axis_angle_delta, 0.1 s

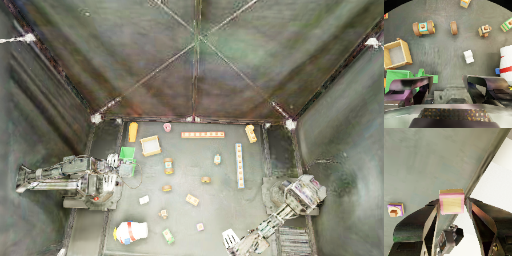R -249 -177 105, 2 -2 -100, -90 -44 -1, 30. L 29 312 214, 6 -35 -94, -100 -2 -6, 51. Camera -219 11 1244, 44 0 -90, 3 -100 2

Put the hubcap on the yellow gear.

right position: -0.2 -2.6 1.1; rotation: 0.06 0.05 -1.00 9.9; gripper: 0.0
left rotation: -0.04 -0.19 -0.98 0.1; gripper: 5.2
